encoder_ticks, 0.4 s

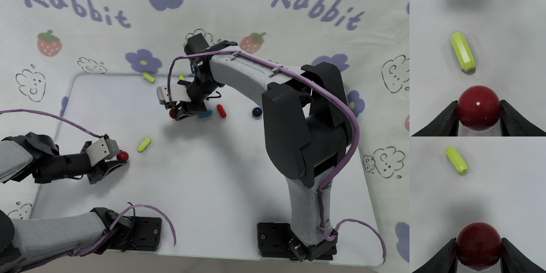R joints 32 130 100 -50 -41 -77, 338 109 84, -23 63 -74, 93 38 2, 34. L joints 46 91 36 -48 40 108, 196 277 52, 34 -57 -74, -85 -53 2, 34. Camera 79 3 606, 33 3 -94, 4 -100 -2
2408,3527,3181,1482,1584,1170,34,2570,3087,2462,1500,2505,3280,34

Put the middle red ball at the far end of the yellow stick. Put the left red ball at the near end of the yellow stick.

2488,3648,3328,1446,1548,1173,22,2540,3148,2425,1602,2540,3284,22
